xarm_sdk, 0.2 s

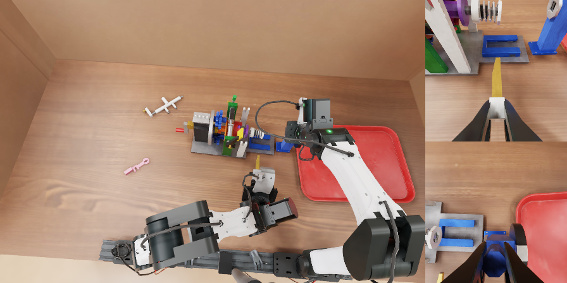R 410 -201 148, 52 0 -85, -2 -100 -1, 18. L 266 -94 69, 86 -4 -51, -4 -100 1, 14. Camera 36 57 868, 40 1 -92, 7 -100 2
right.set_servo_cartesian([410.3, -201.5, 148.1, -179.2, -31.4, -1.4])
right.set_gripper_position(162)
left.set_servo_cartesian([265.9, -93.8, 68.9, 179.3, -59.6, -2.0])
left.set_gripper_position(125)

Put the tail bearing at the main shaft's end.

right.set_servo_cartesian([414.9, -196.2, 156.5, -179.6, -34.0, -2.8])
right.set_gripper_position(32)
left.set_servo_cartesian([266.0, -93.6, 68.9, 179.3, -59.6, -1.9])
left.set_gripper_position(0)
